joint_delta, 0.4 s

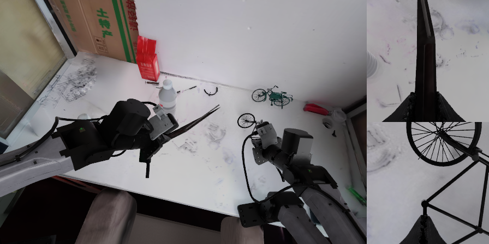R joints -8 39 18 -25 -8 -22, 234 -407 76, 70 5 -71, 23 -96 16, 2. L joints -60 110 92 -26 6 5, 251 -75 174, 26 -67 -69, -93 -36 0, 20. Camera 23 -58 678, 47 -14 -87, -15 -99 7

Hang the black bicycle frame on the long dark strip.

R500526539474485529498 L501502499501502501480
